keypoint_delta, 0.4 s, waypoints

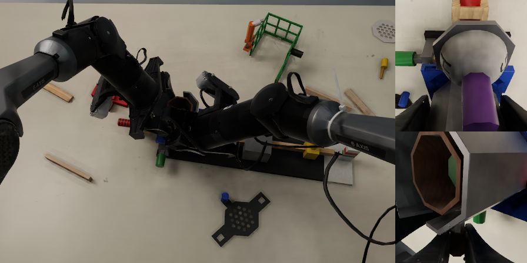R -34 596 276, -69 72 11, 71 70 -11, 15. L -54 611 337, 45 89 -8, 15 1 99, 66. Camera 705, 1 90 44, 100 -1 0

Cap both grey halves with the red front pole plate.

R500500500510510499490490502 L512496500480509499482510511
